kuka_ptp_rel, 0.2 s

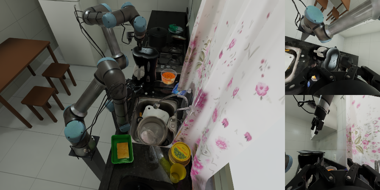R joints 124 -45 136 -281 -70 184, 311 167 313, 58 79 17, 81 -59 0, 88. L joints 51 -113 97 -41 -68 -59, 270 390 495, -15 61 -78, -19 76 63, 88. Camera 470 -701 1150, -10 65 -75, 99 15 0

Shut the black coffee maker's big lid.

END
